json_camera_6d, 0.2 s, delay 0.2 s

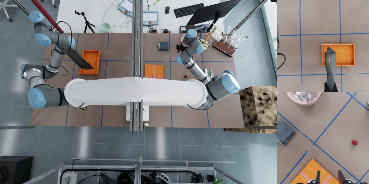R 412 -383 1355, 0 23 97, 63 76 -18, 39. L -611 -376 1119, 1 23 97, 5 -97 23, 12. Camera 1576, -1 -23 -97
{"right": {"position": [0.412, -0.383, 1.355], "rotation": [0.778, -0.611, 0.143, 0.628, 0.756, -0.183], "gripper": 0.039}, "left": {"position": [-0.611, -0.376, 1.119], "rotation": [-0.999, -0.046, 0.017, 0.049, -0.973, 0.228], "gripper": 0.012}}

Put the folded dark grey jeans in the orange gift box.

{"right": {"position": [0.412, -0.383, 1.355], "rotation": [0.779, -0.611, 0.143, 0.627, 0.757, -0.182], "gripper": 0.040}, "left": {"position": [-0.604, -0.379, 1.149], "rotation": [-0.999, -0.044, 0.017, 0.047, -0.972, 0.229], "gripper": 0.000}}
